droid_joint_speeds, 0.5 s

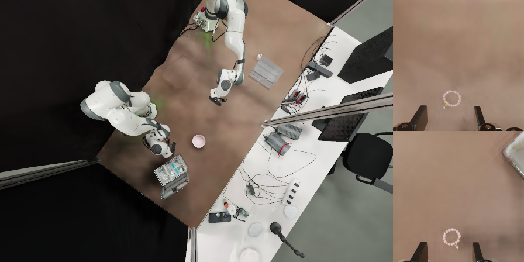R joints -28 -3 4 -163 0 160 -47, 335 -675 61, 0 0 -100, 39 -92 0, 51. L joints -35 56 -26 -70 26 120 29, 471 -56 57, 0 1 -100, -100 4 0, 54. Camera 500 -452 1294, -2 3 -100, 82 57 0

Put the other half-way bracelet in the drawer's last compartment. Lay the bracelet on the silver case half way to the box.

[-0.01, 0.28, -0.03, 0.02, -0.10, 0.27, 0.06, 0.43, -0.02, 0.14, 0.03, 0.05, 0.04, 0.09, -0.01, 0.40]
